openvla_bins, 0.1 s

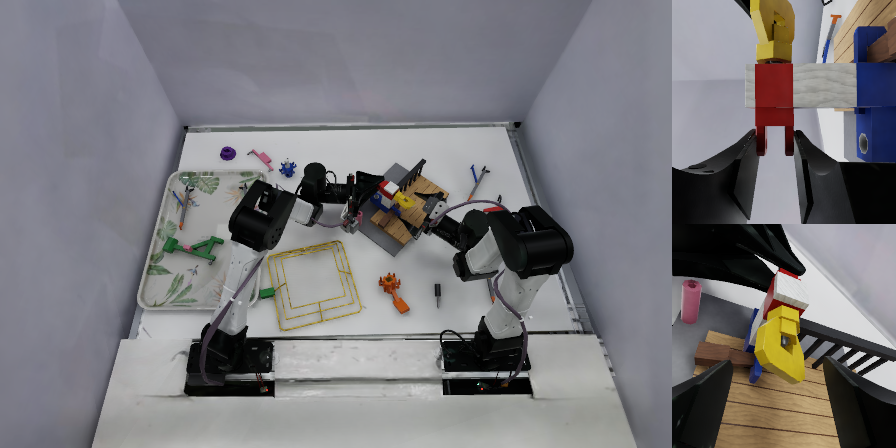R 199 -46 1012, -77 -55 34, 57 -82 -3, 75. L 118 -109 1041, 100 4 -3, 0 50 87, 27. Camera 959, 0 -50 -87

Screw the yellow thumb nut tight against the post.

128 128 128 149 145 117 234 128 128 128 128 128 128 0
